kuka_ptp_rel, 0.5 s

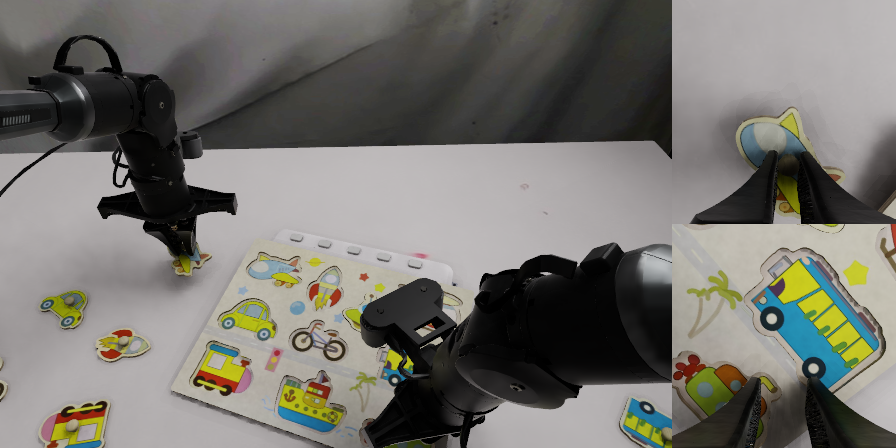R joints 44 93 -36 -22 22 34, 226 -114 28, 27 11 -96, 49 -87 4, 26. L joints -9 130 -101 0 64 -17, 440 182 51, 5 0 -100, 2 -100 0, 11. Camera 6 -37 477, 74 3 -67, 1 -100 -3

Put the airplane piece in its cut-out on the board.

R: PTP_REL {A1 -0.17, A2 0.07, A3 -0.10, A4 0.13, A5 -0.01, A6 -0.30}
R: GRIP(26.2)
L: PTP_REL {A1 -8.61, A2 0.13, A3 -3.43, A4 1.30, A5 0.63, A6 -28.84}
L: GRIP(0.0)
